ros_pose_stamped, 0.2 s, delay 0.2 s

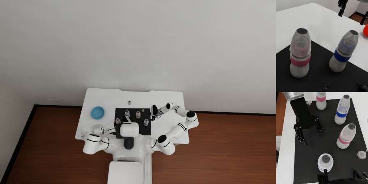R 299 -184 165, -3 43 -90, 100 -3 -5, 54. L 237 -51 71, 27 -69 -68, -82 -53 21, 61. Camera -120 -47 1480, 47 0 -88, 1 -100 1
right_pose: {position: {x: 0.2991, y: -0.1841, z: 0.1645}, orientation: {x: -0.703, y: -0.676, z: -0.144, w: 0.171}}
right_gripper: {position: 0.0541}
left_pose: {position: {x: 0.2368, y: -0.0514, z: 0.0709}, orientation: {x: 0.824, y: -0.399, z: 0.296, w: 0.272}}
left_gripper: {position: 0.0609}

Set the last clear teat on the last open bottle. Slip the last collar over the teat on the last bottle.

right_pose: {position: {x: 0.3600, y: -0.1807, z: 0.1350}, orientation: {x: -0.808, y: -0.568, z: -0.126, w: 0.097}}
right_gripper: {position: 0.0453}
left_pose: {position: {x: 0.2047, y: 0.0283, z: 0.0766}, orientation: {x: 0.945, y: -0.235, z: 0.130, w: 0.184}}
left_gripper: {position: 0.0562}
